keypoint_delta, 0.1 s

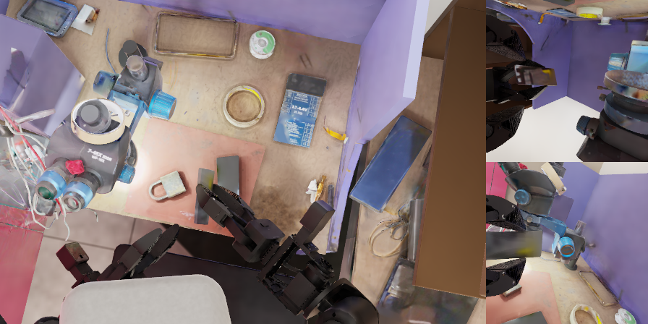R -65 1064 130, -66 30 69, 49 86 11, 43. L -138 1085 58, 66 -34 67, -32 -93 -16, 70. Camera 1254, 0 99 17, 100 0 0

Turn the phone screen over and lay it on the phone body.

R491495493516519506471446498 L513502497485488500505491497
